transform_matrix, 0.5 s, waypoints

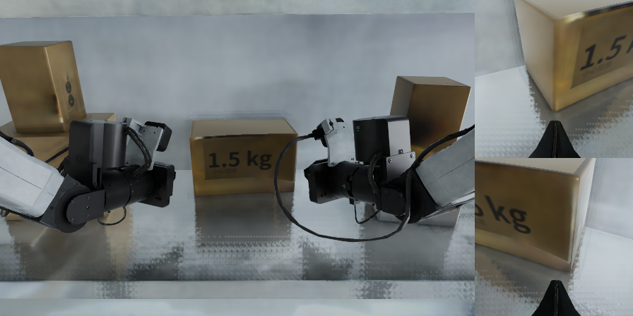R 419 -122 85, 86 41 -30, 43 -90 0, 0. L 402 141 90, 89 -36 -29, -37 -93 0, 0. Camera -160 4 369, 92 2 -40, 1 -100 -1
right matrix: 0.268 0.433 0.861 0.419 0.133 -0.901 0.413 -0.122 0.954 0.004 -0.299 0.085; gripper: 0.000
left matrix: 0.269 -0.374 0.888 0.402 -0.105 -0.928 -0.359 0.141 0.957 0.004 -0.289 0.090; gripper: 0.000

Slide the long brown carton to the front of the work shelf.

right matrix: 0.268 0.428 0.863 0.479 0.131 -0.904 0.408 -0.119 0.954 0.004 -0.299 0.074
left matrix: 0.273 -0.381 0.883 0.461 -0.112 -0.925 -0.364 0.131 0.955 0.001 -0.295 0.075
